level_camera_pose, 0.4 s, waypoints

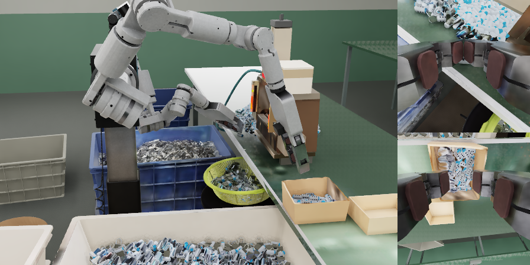R 332 593 1310, 33 93 13, -14 -8 99, 51. L 206 737 2060, 60 60 53, 72 -12 -68, 17. Camera 769, 0 34 94, 100 0 0
R583648577533593513486492599051 L551684765560560553572488432017

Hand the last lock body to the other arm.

L551680764559561553572488432039
